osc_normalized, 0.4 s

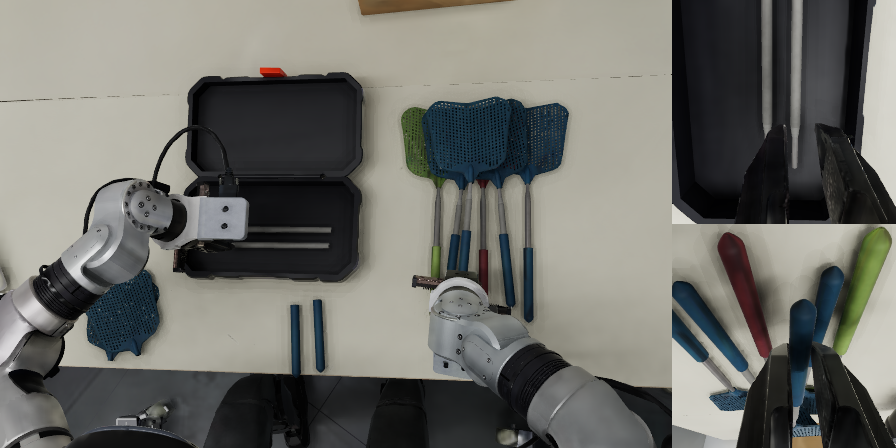R 261 -213 39, 41 -5 -91, 11 99 0, 12. L 314 87 66, -2 -33 -94, -100 2 1, 16. Camera 145 -201 864, 22 17 -96, 2 -98 -17

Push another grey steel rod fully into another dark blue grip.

[0.023, 0.003, -0.044, 0.020, 0.110, -0.011, 1.00, -0.003, -0.071, -0.182, 0.000, -0.014, 0.002, 0.61]
